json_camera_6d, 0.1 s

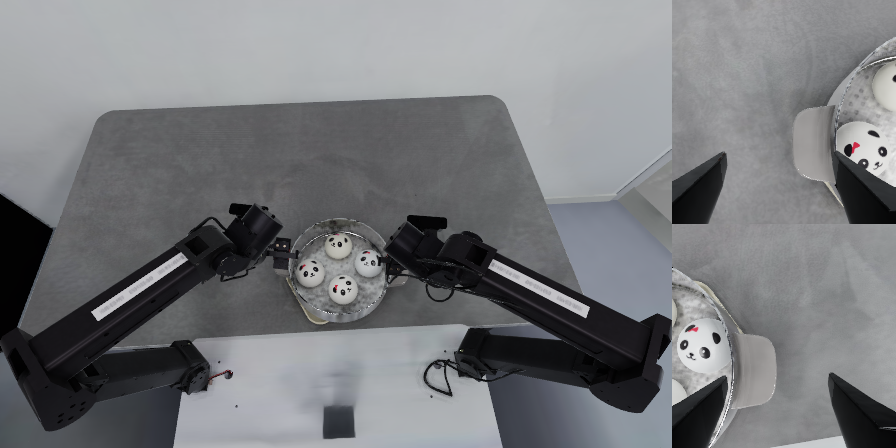R 170 78 747, 5 2 100, 100 8 -5, 65. L -158 56 761, 4 2 100, 99 10 -4, 66. Camera 855, 0 -49 -87
{"right": {"position": [0.170, 0.078, 0.747], "rotation": [0.083, -0.996, 0.018, 0.995, 0.082, -0.048], "gripper": 0.065}, "left": {"position": [-0.158, 0.056, 0.761], "rotation": [0.102, -0.995, 0.017, 0.994, 0.101, -0.043], "gripper": 0.066}}

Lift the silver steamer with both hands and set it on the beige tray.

{"right": {"position": [0.173, 0.079, 0.746], "rotation": [0.069, -0.997, 0.022, 0.996, 0.067, -0.055], "gripper": 0.066}, "left": {"position": [-0.158, 0.058, 0.760], "rotation": [0.115, -0.993, 0.023, 0.992, 0.114, -0.046], "gripper": 0.066}}
